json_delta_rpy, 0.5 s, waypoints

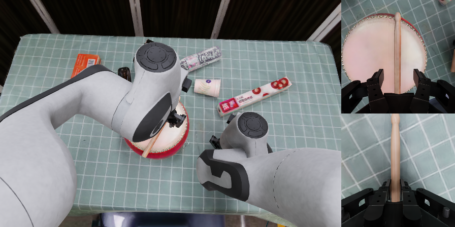R 386 -202 26, 1 -2 -100, -43 -90 1, 14. L 436 20 198, 1 -1 -100, -41 -91 1, 53. Camera 207 -16 859, 35 2 -94, 7 -100 1

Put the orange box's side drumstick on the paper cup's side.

{"right": {"position": {"x": 5.1, "y": 2.1, "z": -1.0}, "rotation": {"roll": 1.0, "pitch": 0.3, "yaw": 0.5}, "grip": 0.00}, "left": {"position": {"x": 2.4, "y": -0.9, "z": -1.1}, "rotation": {"roll": 0.2, "pitch": 0.3, "yaw": 0.2}}}
